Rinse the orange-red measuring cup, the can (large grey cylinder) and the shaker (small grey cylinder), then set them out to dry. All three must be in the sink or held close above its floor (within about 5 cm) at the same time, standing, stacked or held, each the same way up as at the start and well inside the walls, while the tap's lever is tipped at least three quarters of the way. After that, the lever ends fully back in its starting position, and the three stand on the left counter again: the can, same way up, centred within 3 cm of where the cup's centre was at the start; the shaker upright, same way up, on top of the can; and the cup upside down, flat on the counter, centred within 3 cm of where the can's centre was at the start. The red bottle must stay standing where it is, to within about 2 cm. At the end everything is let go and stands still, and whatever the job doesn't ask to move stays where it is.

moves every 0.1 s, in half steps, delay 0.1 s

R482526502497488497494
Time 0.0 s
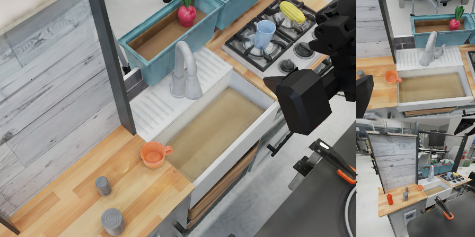C559 R536601331449564557574499567086

R465550503494476492494
R443582505492460487500
R430598505491450484500
R424610505490446481500
R424608505492448480500
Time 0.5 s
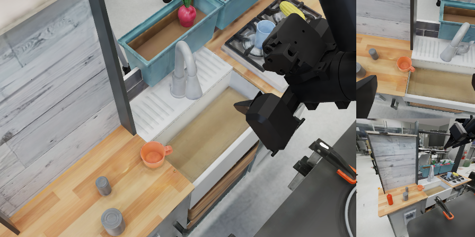C559 R523621332442574533548498588079

R423608507494448481500
R423608507495446479500
R425608508497448480500
R427610508499448478500
R432612512502452482500
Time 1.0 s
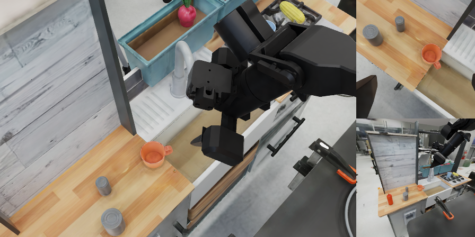C559 R505649334448586504503498600079

R436612518502456484500
R445616525503464486500
R451618530504470489500
R461618537503480492500
R468616542502486494500
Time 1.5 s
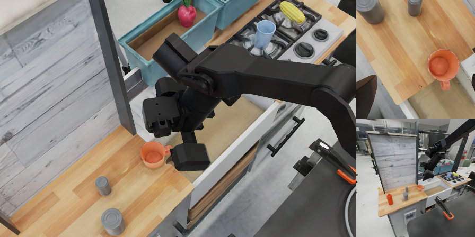C559 R493679340460591490472498596079

R478590537501492496500
R486568529501494498500
R492532516
R498510506
hold
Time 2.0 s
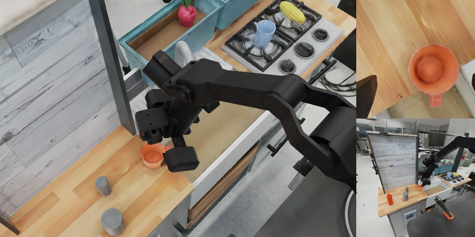C559 R490694346462592489468498595079

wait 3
R495522509
R490548518499500497500
R485560514
R483560507
R486542504
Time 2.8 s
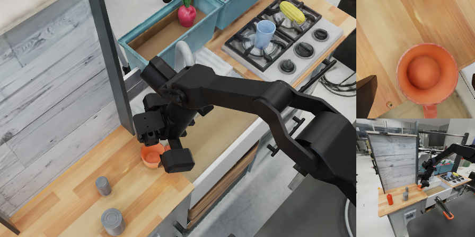C559 R488704348463592488468499595079

R488528498
R494514498
R497506501
hold
hold
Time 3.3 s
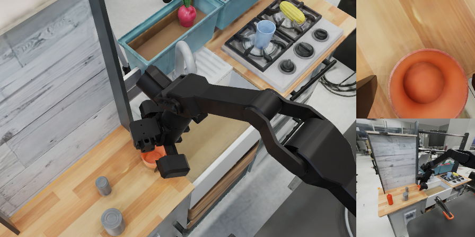C559 R486707348462592488468499595079

hold
R502500501498500499465
R500498500498500499465
R500500500500500500479
R500502500500500500491
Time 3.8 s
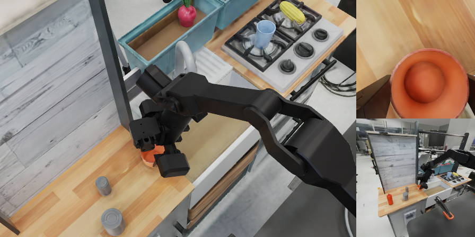C559 R486707348463592488468499595054

R501502498500500500491
R501500498500500500491
R503480497
R506460494
R510442491
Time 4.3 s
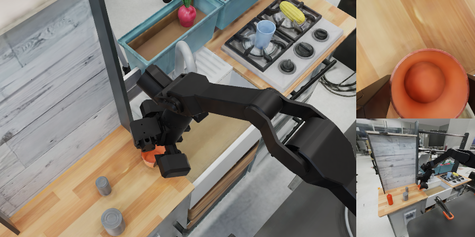C559 R487704347463592488468500595054

R513436488
R510462491
R503488497
hold
hold
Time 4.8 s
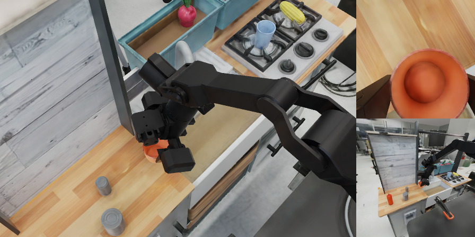C559 R488696346463592488468499595054

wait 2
R512500483501528496490
R527502465502556494490
R544504454503580492490
R555500454501588492490
R561500477500580494490
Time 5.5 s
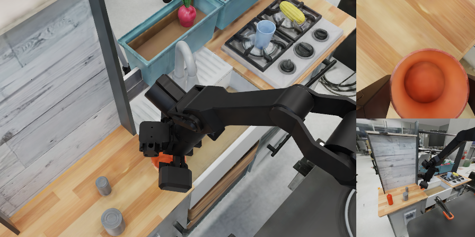C559 R496696337467594508516498599054

R567502502498568493490
R580504543499552496490
R593506567499546496490
R602508585498542495490
R600506588498542495490
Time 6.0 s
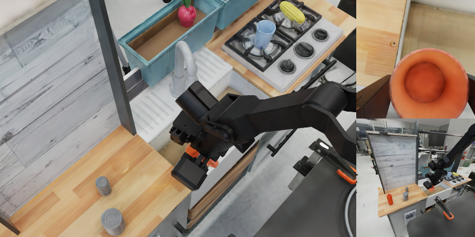C559 R516697347479596521560495580054

R594510595499534497490
R587512601499526497490
R573516604500516500490
R562520607500508500490
R533536588
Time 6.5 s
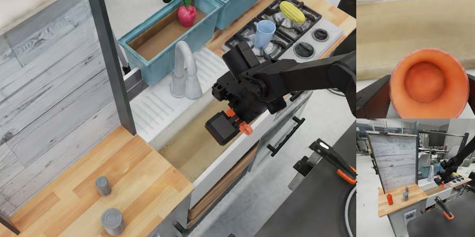C559 R536701372485596523575495566054

R511552570
R483578547
R471594539
R474588525
R484574516
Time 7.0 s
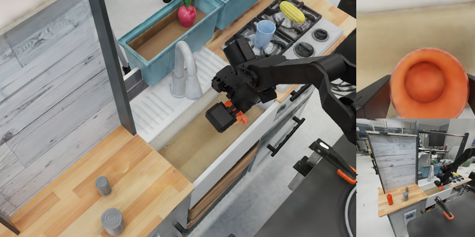C559 R534721383485596523575496567054

R492548510
R496532505
R499514504
hold
hold
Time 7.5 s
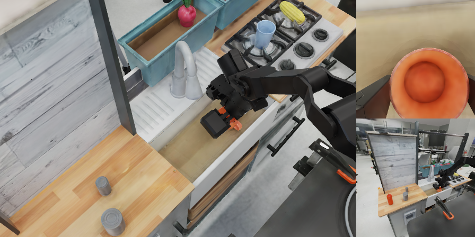C559 R533728385485596523575496566054

hold
hold
R501500498500502500519
R501500498500502500519
R501502498498500499514
hold
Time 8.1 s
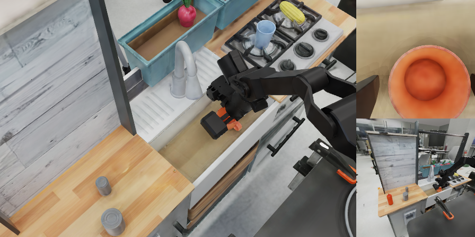C559 R533728384486596523575496566073

hold
hold
hold
hold
R505472493
R507442487
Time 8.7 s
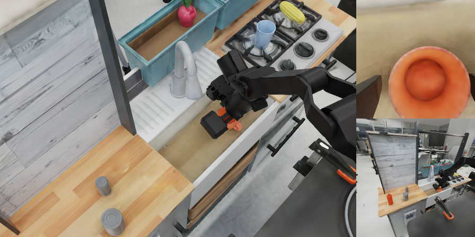C559 R533727384486596522575496566072

R509414486
R508402488
R504408472502498501500
R500418458
R494428428503494503500
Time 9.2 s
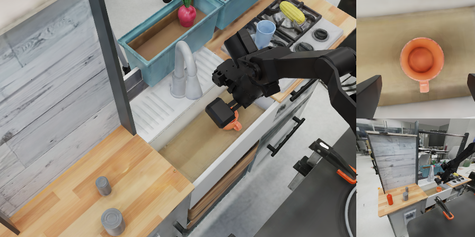C559 R534704378485596523574496567072

R486428406505492504500
R480432393506490506500
R479434391506490506500
R467448391506490506500
R451458392507488509500
